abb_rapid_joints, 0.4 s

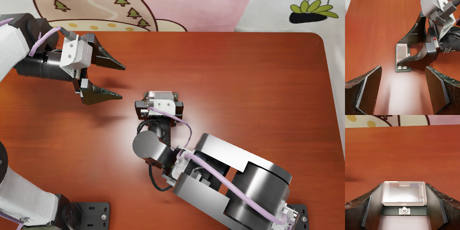R joints 61 122 37 70 60 14, 316 27 38, 99 1 -12, 0 -100 -3, 63. L joints 4 110 78 -80 74 113, 315 119 146, -3 -97 -25, -100 3 1, 70. Camera 103 -9 675, 24 0 -97, 1 -100 0
T_ROB_R: MoveAbsJ [61.0,121.6,37.1,70.4,59.8,14.3], vmax, fine, tool0;
T_ROB_R: g_MoveTo 63.0;
T_ROB_L: MoveAbsJ [4.4,110.2,77.6,-80.5,74.4,113.1], vmax, fine, tool0;
T_ROB_L: g_MoveTo 69.6;

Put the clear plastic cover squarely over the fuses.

T_ROB_R: MoveAbsJ [60.9,121.4,37.5,69.8,59.6,14.9], vmax, fine, tool0;
T_ROB_R: g_MoveTo 51.7;
T_ROB_L: g_MoveTo 70.4;
